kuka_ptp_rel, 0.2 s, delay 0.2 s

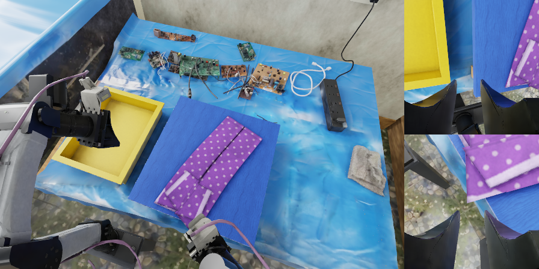R joints 79 48 36 -27 17 14, 89 -21 161, 43 68 -59, 84 -55 -1, 30. L joints 22 76 84 -75 28 16, 258 298 256, 49 -31 -81, -8 -95 31, 29. Camera 67 -34 814, 45 14 -88, 29 -96 0

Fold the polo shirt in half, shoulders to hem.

R: PTP_REL {A1 -0.02, A2 -0.02, A3 -0.08, A4 0.12, A5 0.00, A6 -0.02}
R: GRIP(30.0)
L: PTP_REL {A1 1.83, A2 0.02, A3 0.04, A4 0.26, A5 -0.56, A6 2.21}
L: GRIP(29.8)
